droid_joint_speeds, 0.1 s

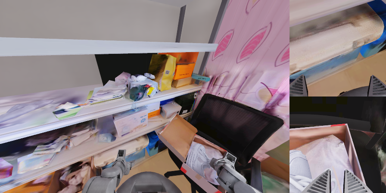R joints -90 -5 19 -128 50 -35 -49, 308 -503 178, 43 -52 -73, -77 -64 0, 25. L joints 91 -4 9 -138 3 66 7, 328 169 153, 53 0 -85, -1 -100 0, 119. Base. Camera 43 26 891, 86 0 -50, 0 -100 0

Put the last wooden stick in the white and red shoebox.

[0.00, 0.00, 0.00, 0.00, 0.00, 0.00, 0.00, 0.78, 0.00, 0.00, 0.00, 0.00, 0.00, 0.00, 0.00, 0.01, 0.000, 0.000, 0.00]
